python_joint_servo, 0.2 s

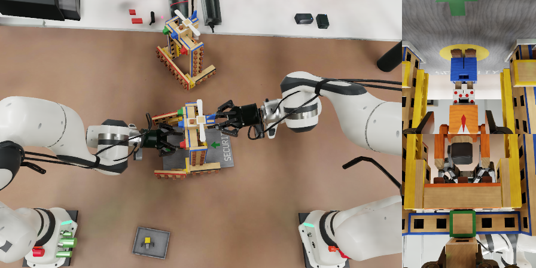R joints 26 1 5 -143 102 116 35, 350 -72 280, -10 96 -26, -99 -11 0, 32. L joints -31 18 -15 -139 -130 135 -16, 338 41 110, 10 -90 -42, 99 11 0, 59. Camera -12 -4 1117, 35 -4 -93, 0 -100 4
right.servo_j([0.446, 0.023, 0.096, -2.491, 1.784, 2.017, 0.612])
right.gripper.move(0.032)
left.servo_j([-0.545, 0.321, -0.264, -2.433, -2.269, 2.359, -0.274])
left.gripper.move(0.059)

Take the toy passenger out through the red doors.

right.gripper.move(0.000)
left.servo_j([-0.582, 0.352, -0.278, -2.358, -2.304, 2.413, -0.290])
